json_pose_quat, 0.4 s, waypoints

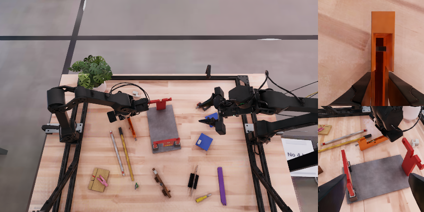R 26 -151 277, 7 84 -54, 100 -9 0, 61. L 131 192 31, 31 12 -94, 36 -93 0, 14. Camera -303 8 1029, 43 1 -90, 1 -100 -1
{"right": {"position": [0.026, -0.151, 0.277], "rotation": [0.323, -0.648, -0.593, -0.352], "gripper": 0.061}, "left": {"position": [0.131, 0.192, 0.031], "rotation": [0.032, -0.969, -0.182, -0.165], "gripper": 0.014}}

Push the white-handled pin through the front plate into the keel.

{"left": {"position": [0.129, 0.186, 0.072], "rotation": [0.033, -0.977, -0.137, -0.157], "gripper": 0.000}}
